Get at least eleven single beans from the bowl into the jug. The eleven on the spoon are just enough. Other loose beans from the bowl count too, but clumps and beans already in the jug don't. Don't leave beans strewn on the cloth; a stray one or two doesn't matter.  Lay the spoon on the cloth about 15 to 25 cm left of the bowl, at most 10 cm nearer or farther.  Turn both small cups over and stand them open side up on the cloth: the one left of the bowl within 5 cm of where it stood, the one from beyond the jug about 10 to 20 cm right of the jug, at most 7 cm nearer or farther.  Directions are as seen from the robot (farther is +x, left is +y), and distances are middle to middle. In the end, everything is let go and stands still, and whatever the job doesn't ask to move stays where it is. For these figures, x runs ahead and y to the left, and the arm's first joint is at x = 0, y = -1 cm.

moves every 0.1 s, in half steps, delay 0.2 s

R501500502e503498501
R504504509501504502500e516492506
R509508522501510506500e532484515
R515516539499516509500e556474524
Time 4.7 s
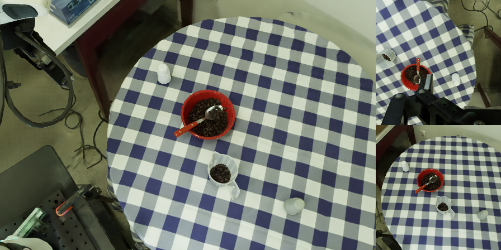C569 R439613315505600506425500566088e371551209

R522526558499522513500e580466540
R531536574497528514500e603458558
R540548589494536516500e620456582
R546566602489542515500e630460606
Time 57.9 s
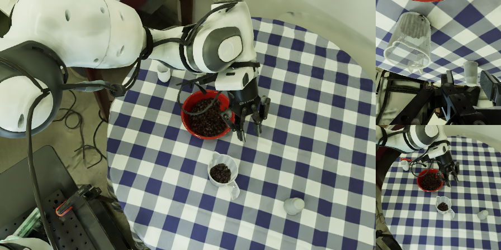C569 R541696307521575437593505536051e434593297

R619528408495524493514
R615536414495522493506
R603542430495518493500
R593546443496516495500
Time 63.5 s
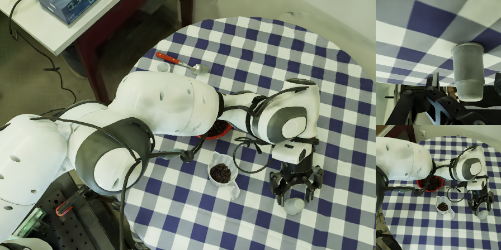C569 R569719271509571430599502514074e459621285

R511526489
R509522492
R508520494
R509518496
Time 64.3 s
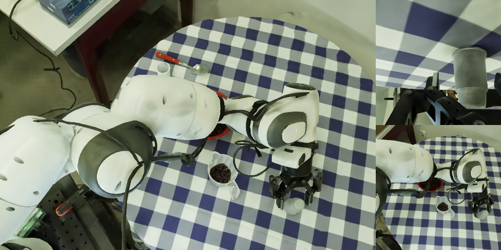C569 R569721269509571431599502514072e460622285

R508508499498502496460
R509504501498500496460
R508500503499500498460
R503500503499500498460
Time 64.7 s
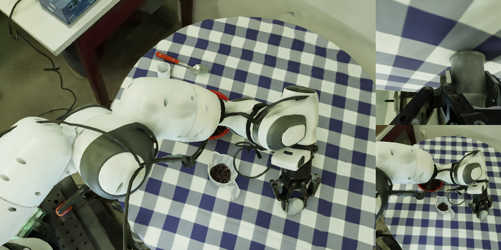C569 R570723269509572431599501514041e460623284

R503500501500500500460
R499500498498500501460
hold
hold
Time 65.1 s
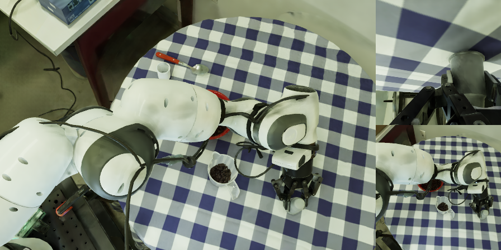C569 R571723269510571431599500514041e460624284

R495500498
R495500498
R496486500507502501490
R496474500516502502490
R493466499530502505490
R491460499544502505490
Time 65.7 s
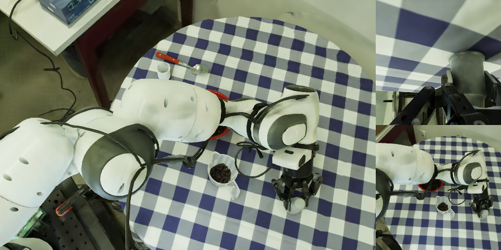C569 R571723269510572431599499513041e461622284

R487460499556500509490
R477466501563500510490
R469474504566500511490
R463478509565498509490
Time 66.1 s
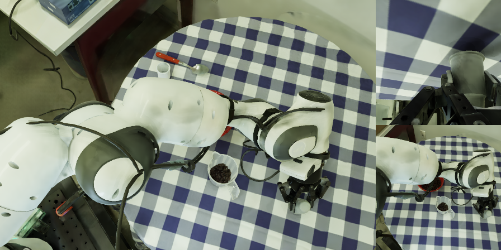C569 R574720268508584447599497511041e462614280

R461482515565498509490
R458484518562496508490
R458484520561496506490
R460484519561496506490
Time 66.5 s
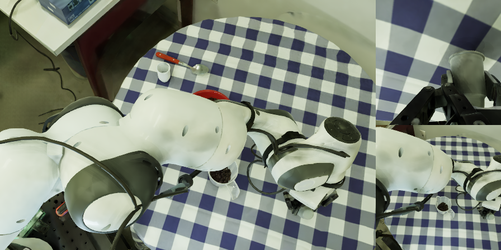C569 R573719267504597475600498507041e465602272

R462484518562496504490
R464482518562496504490
R466482517560496503490
R466482517559496501490
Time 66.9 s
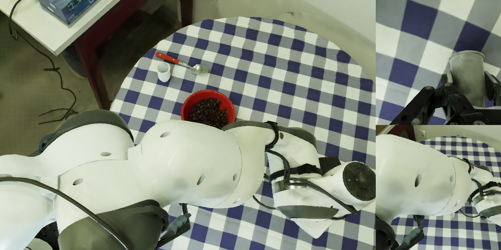C569 R572720267501600505600499505041e469595260

R467486519557496502490
R467488520557496502490
R466490521555496502490
R464490522555496502490
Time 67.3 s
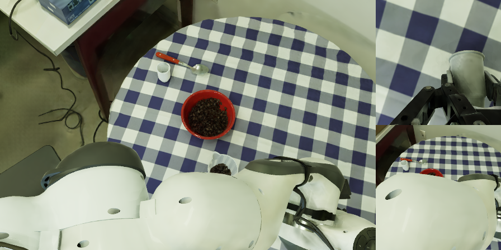C569 R571721266500594534600499502041e472593246

R466496521555496502490
R470504521555496502490
R473520523549494503490
R482530523542494502490
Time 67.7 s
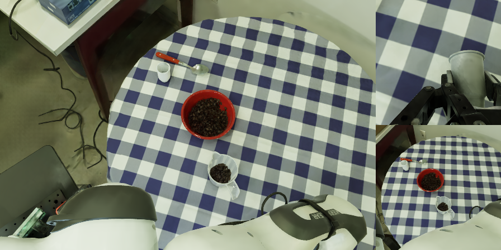C569 R569720266500580560600500500041e474596233

R488532527530494500490
R491528530520494500490
R492516532511494500490
R492506532506494499490
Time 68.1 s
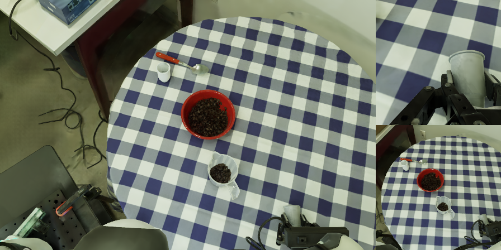C569 R567724265500568573600501500041e476601225

R491498530504494498490
R489496526502494499490
R486498523500494500533
R485498521500494500533
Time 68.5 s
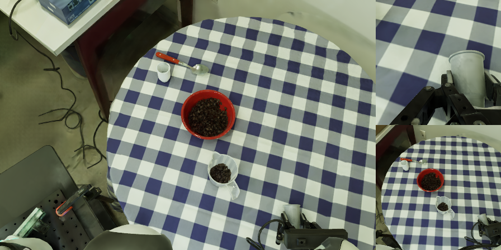C569 R568725267500566575600500500041e477604224

R486500517500494500533
R486502513498496501526
R487504505498496501517
R487504501496498502509
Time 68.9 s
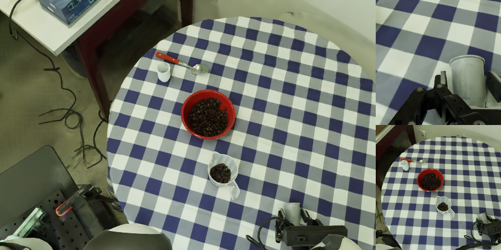C569 R568724269499565576600500501065e477604225

R491502499
R494500496
R498500494
R499498494
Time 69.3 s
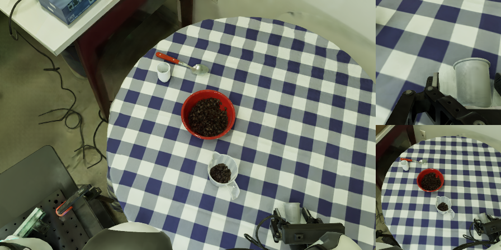C569 R567725270498565576600500502074e477604225

R499498494
R500496496
R501496497
hold
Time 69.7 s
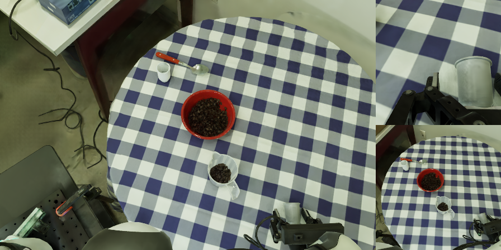C569 R566725269498566575600500503074e477604225

hold
hold
hold
hold
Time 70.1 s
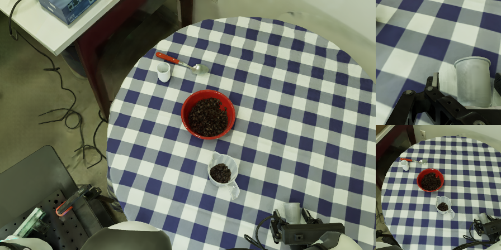C569 R566725269498566575600500503074e477603225

hold
hold
hold
hold
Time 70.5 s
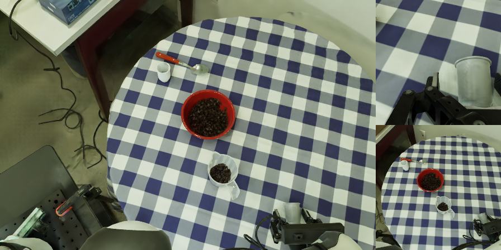C569 R566725269498567575600500502074e476603225

R502498499487500499500
R501496497474500500500
R499494498459500500500
R498490501452500499500
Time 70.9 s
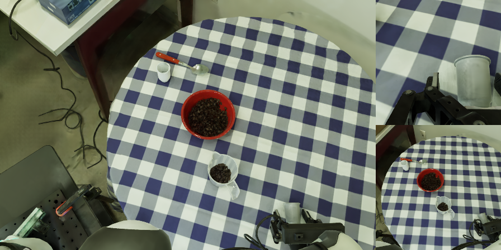C569 R567725268498570571600500502074e476602228

R496490502448500500500
R494490501448500500500
R493494494448500500500
R493498490448500500500
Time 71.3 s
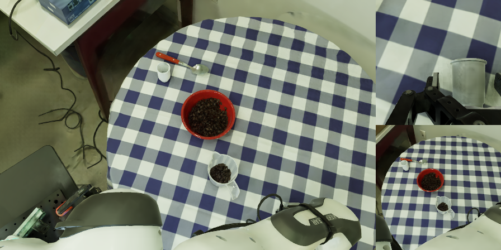C569 R568724269499586551600501502074e474596238

R493502488448500500500
R493504488448500500500
R493506490448500500500
R495508489448502500500
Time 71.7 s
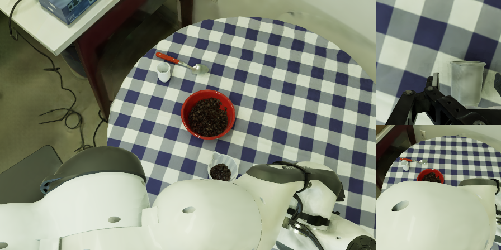C569 R568723268499597526600501501074e470593250

R498510490446502501500
R500516489446500501500
R500524489446500501500
R502528490445498504500
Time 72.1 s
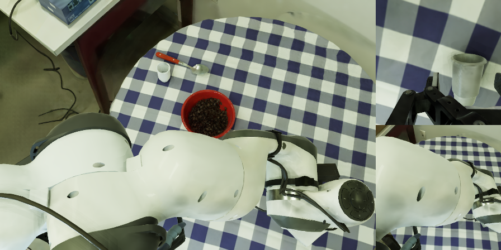C569 R567720267501600499600499500074e466593262

R507530491445498504500
R511530491443500505500
R514532492443500505500
R516532491443498505500
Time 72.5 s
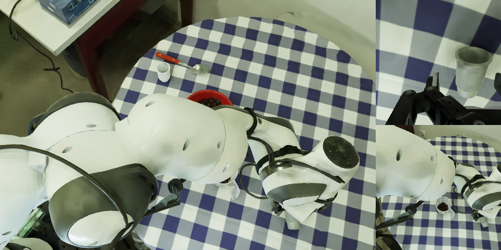C569 R566720266501596473600499499074e463599273

R517534493443498505500
R515534494443498505500
R513534495451498503500
R514536496458498503500
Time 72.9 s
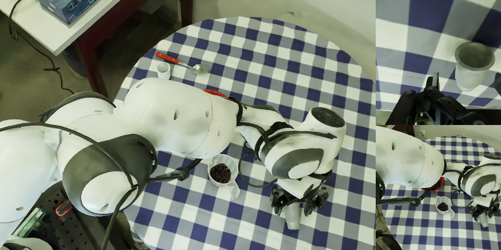C569 R567721264500586449600499498074e462609280

R510534498471496504500
R507530497483496505500
R506526498490498507500
R501522497494498507500
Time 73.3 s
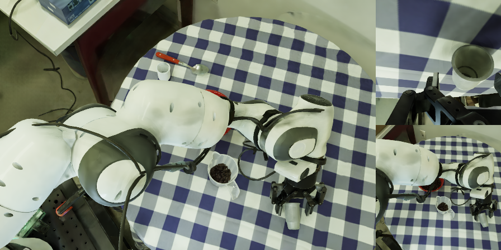C569 R568722264501577436600497499074e462619282

R499520498497498508500
R497522499497498508500
R500522500499498507500
R505516507
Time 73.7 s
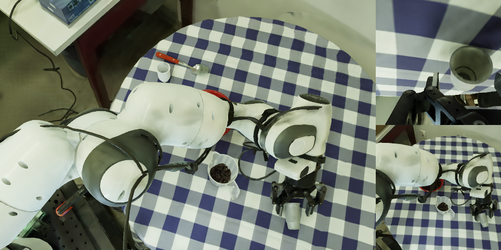C569 R568723263500575434600498498074e462623282

R507508512
R506498515
R504494514
R502494510
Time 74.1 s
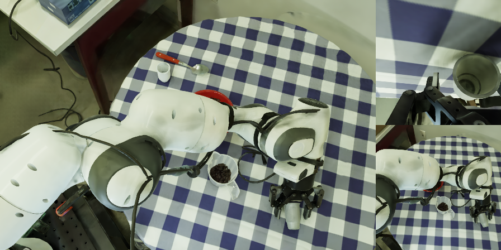C569 R568726263499574433600500499074e463626280

R498496505
R496498500
R495500498
R495500498
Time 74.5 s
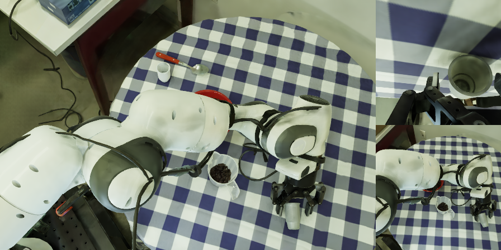C569 R569725264500574433600500500074e464626280

R496498500
R496498500
R494498501
R494498501
R496498500
R496498502
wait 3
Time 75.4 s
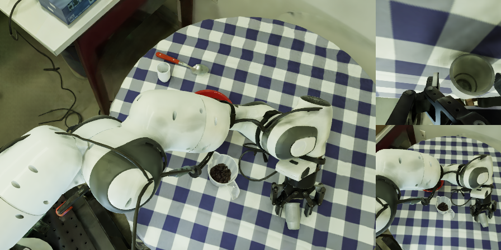C569 R568725264499575434600501499074e464626280

hold
hold
hold
hold
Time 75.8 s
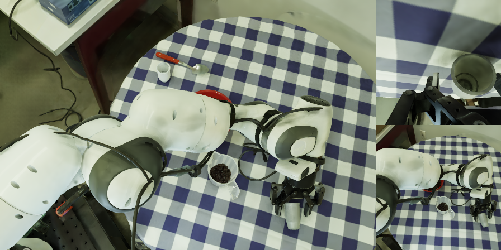C569 R568725264499575434600501499074e463625280

hold
R504500498
R504500498
R503498497499500498460
R503498497499500498460
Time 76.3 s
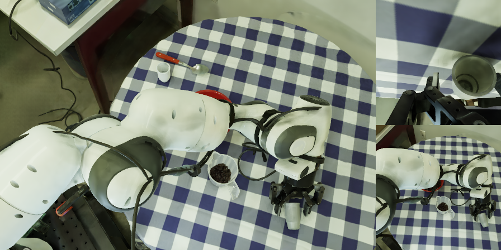C569 R568725264499575434600501499074e463625280

R501498497500500500460
R500498500500500500460
R500498500500500500460
R500500500500500500460
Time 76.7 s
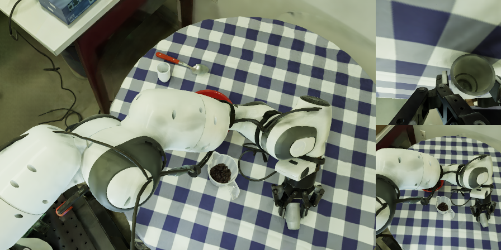C569 R568725264499575434600500499043e463625280

R500486500505498502460
R500472500510498502460
R498462501524494505460
R496456502536494508490
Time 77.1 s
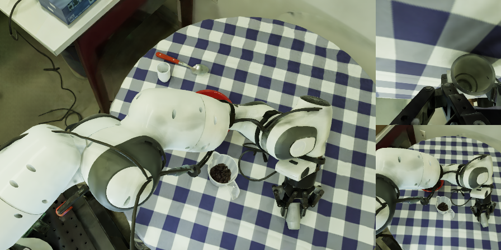C569 R569724264500576435600500500041e463622280

R490464502546492511490
R484476504553492512490
R481488506556490513490
R479494507558490514490
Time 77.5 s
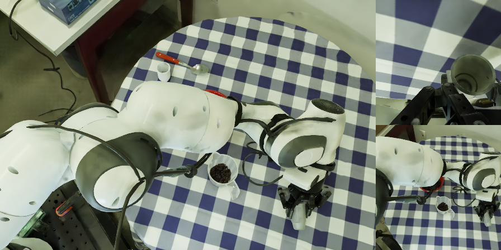C569 R570719264500586449600502504041e463612279

R482496508558490514490
R482494510557490512490
R485492511557488511490
R487492510557488511490
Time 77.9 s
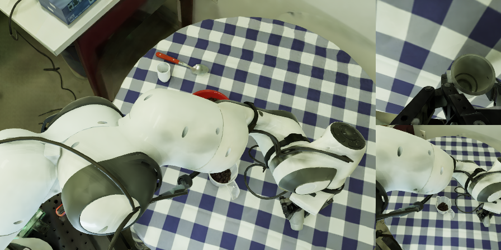C569 R568719264496597474599507511041e465601271

R485490511557488511490
R486490508557488511490
R485488506556490509490
R484488504556490509490
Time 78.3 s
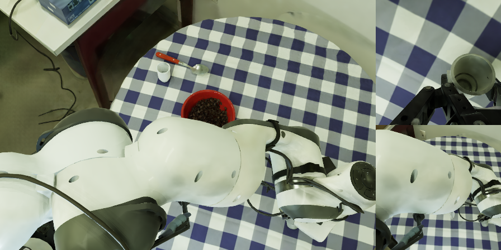C569 R566719265491600501598509519041e468594261

R478488505557490511490
R475488507556488513490
R469486504556488513490
R467486503556488513490
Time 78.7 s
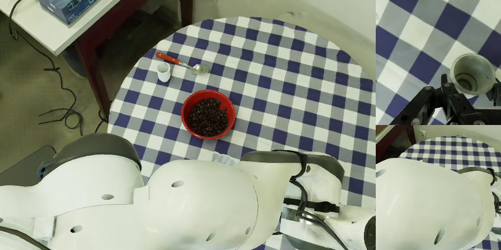C569 R563718266487595527596506526041e471592249

R458484503555490511490
R452486501557490511490
R445490499548492510490
R445492498538492508490
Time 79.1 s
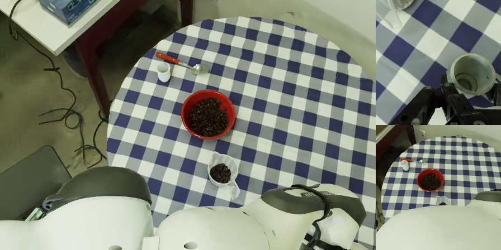C569 R557717266479584550594504533041e472592239

R449494498529494507490
R461492501522496506490
R470494502515498504490
R476498499510500504490
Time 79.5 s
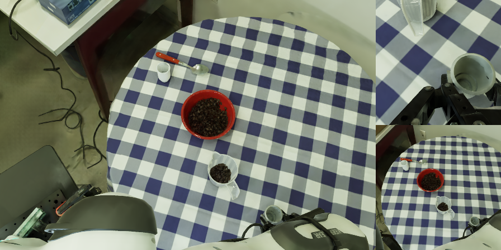C569 R549718266475574562593501537041e473592233

R480500498508500503490
R482500494508500503490
R486500493508500503490
R494504492505502502490
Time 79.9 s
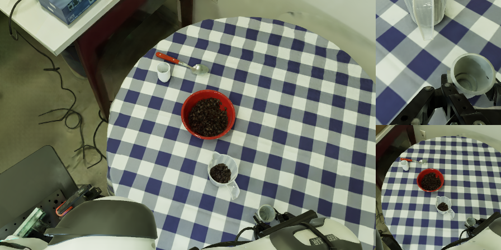C569 R546720267474572564593500538041e473592232

R499506492
R501506491
R501506491
R501506493
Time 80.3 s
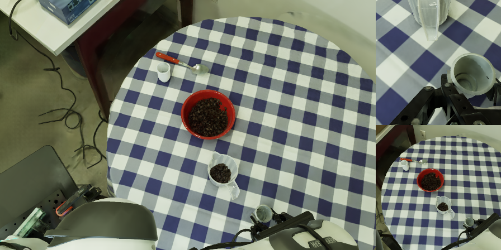C569 R545720267474571565593499538041e473592231

R501506493
R501506493
R501506493
R502506495
R503506497
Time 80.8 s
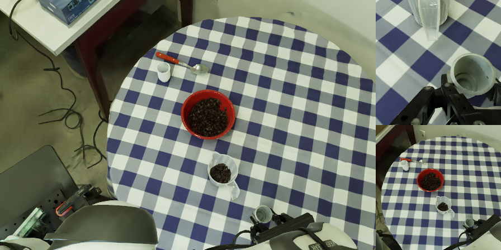C569 R545720266474570566593499537041e473592230

R502506499
R502506499
R502506499
R502506499499498503538
R502506499498498501538
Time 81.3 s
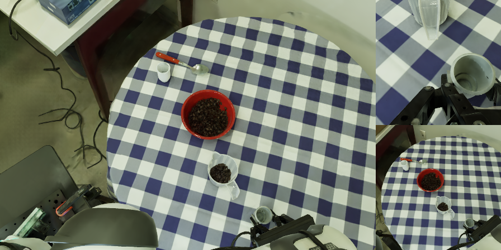C569 R545720266474570567593499536041e473593230

R502506499498498501538
R502502499498498501532
R506494499500500500523
R506490499499500498514
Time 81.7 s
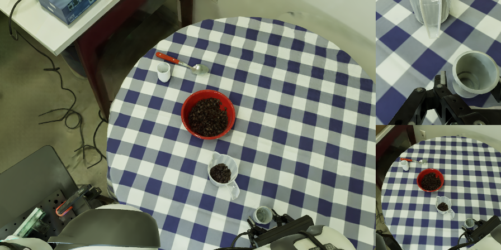C569 R544722266473570567593500537065e473594230

R508476488500500500505
R509464475
R515440453
R521420432
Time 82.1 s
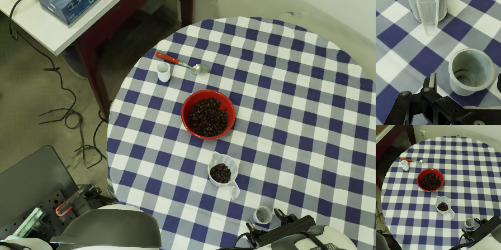C569 R546721265474570566593499538080e474594229

R522410425
R522406425
R512432451
R502458475
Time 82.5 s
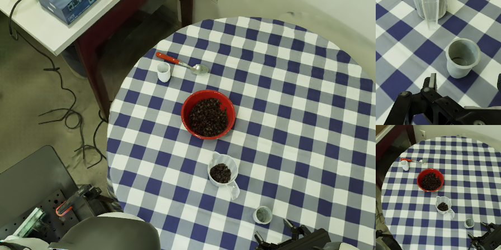C569 R550711255473570566592499538080e473592226

R496480495
R492490506
R492492506
R493492505
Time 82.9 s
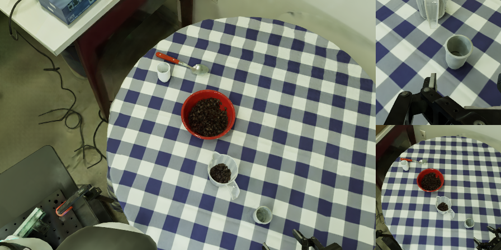C569 R552707251474570566593499538080e472591224

R493492505
R494492502
R494494501
R496494500
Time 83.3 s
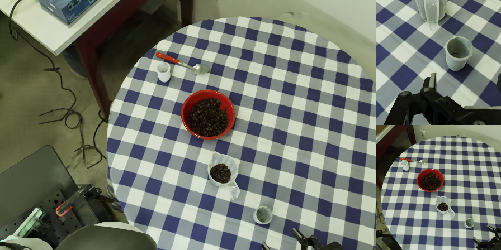C569 R551707252473570566593500537080e472590225

R496498500
hold
hold
hold
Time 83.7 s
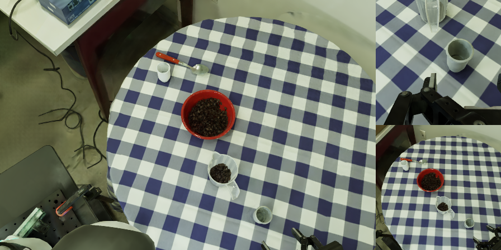C569 R551706252473570567593500537080e471590225

hold
hold
hold
hold
